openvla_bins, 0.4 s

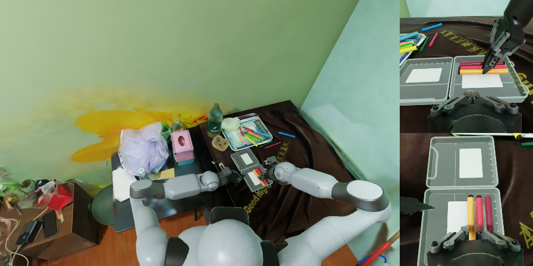R 368 275 1275, -15 28 95, 92 -31 24, 11. L 282 268 1272, 79 5 62, 40 72 -56, 1. Camera 1187, 0 -62 -78

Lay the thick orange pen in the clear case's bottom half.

128 123 122 128 128 128 75 128 128 128 128 128 128 5
